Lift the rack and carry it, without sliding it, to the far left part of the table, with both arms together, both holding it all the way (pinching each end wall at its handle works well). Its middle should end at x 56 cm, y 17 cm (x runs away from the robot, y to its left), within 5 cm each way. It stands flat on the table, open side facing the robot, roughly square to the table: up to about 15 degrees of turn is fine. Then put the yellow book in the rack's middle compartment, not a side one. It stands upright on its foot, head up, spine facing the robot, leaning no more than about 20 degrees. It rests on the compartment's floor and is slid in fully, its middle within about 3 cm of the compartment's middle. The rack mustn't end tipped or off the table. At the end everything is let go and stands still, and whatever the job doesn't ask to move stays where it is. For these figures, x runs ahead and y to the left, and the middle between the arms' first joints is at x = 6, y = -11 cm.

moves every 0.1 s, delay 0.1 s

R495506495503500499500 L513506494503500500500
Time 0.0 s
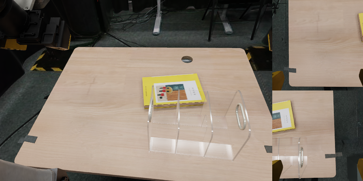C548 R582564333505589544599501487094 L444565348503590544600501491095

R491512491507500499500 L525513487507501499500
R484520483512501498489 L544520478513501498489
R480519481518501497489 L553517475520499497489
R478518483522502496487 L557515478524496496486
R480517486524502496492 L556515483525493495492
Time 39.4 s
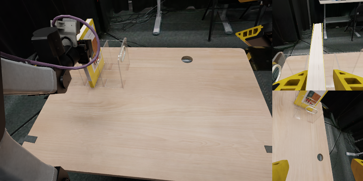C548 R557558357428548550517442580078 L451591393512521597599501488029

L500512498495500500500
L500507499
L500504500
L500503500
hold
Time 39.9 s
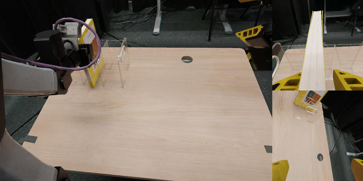C548 R557558357428548550517442580078 L451595393511526596599500488029

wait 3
L500498500
hold
hold
L500498501
L500498501
L499495492501499500513
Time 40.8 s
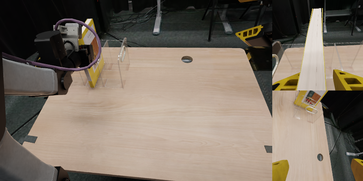C548 R557558357428548550517442580078 L451596393511527596599500488029

L497492484501499500513
L495486468501500500511
L494477458502500500505
L493473450502500500511
L492478447501501500509
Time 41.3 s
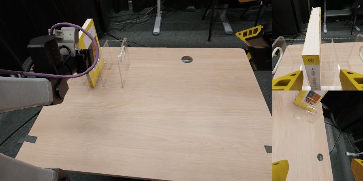C548 R557558357428548550517442580078 L450592383511526596599500489048

L494487452498501500510
L496495457496502500505
L499502470495502500500
L500507478494502500500
L501509487494502500500
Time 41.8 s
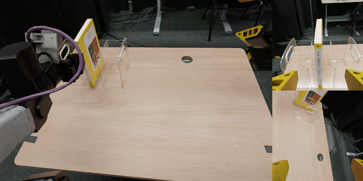C548 R557558357428548550517442580078 L448584367510522597599500490059

L501508492496502500500
L501505495497502501500
L501502496
L501500497
L501498497
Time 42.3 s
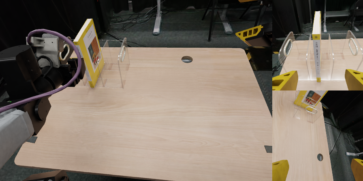C548 R557558357428548550517442580078 L448587365511527596599500489059

L500497498
L500497499
L500498500
L501498500
L500498501
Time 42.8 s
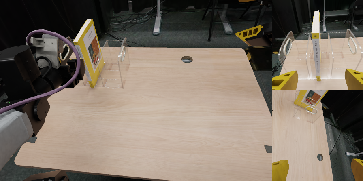C548 R557558357428548550517442580078 L448586364512527596599500488059

L500497501
L500497501
L500497501
L500497501
L500497501
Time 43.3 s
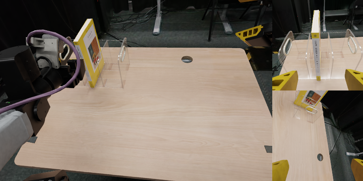C548 R557558357428548550517442580078 L448587364512527595599500488059

L500497501
L500497501
L500497501
L500498501
L500498501
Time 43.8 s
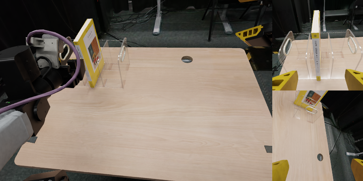C548 R557558357428548550517442580078 L448586364512527595599500488059

hold
hold
hold
hold
hold
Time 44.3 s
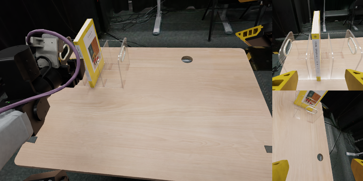C548 R557558357428548550517442580078 L448586364512527596599500488059

done
